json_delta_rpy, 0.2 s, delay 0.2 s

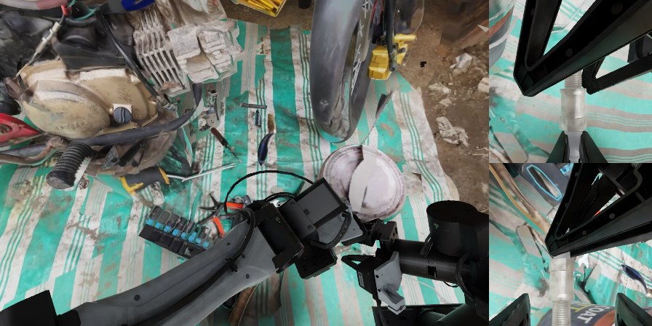R 159 -136 204, 22 72 -66, 82 23 53, 57. L 148 -89 199, -20 -59 -78, -89 -22 39, 10. Camera 133 76 715, 39 -2 -92, -3 -100 1

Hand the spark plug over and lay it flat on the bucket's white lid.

{"right": {"position": {"x": 0.1, "y": -0.1, "z": -0.4}, "grip": 0.59}, "left": {"position": {"x": 0.1, "y": -0.2, "z": -0.3}, "grip": 0.00}}
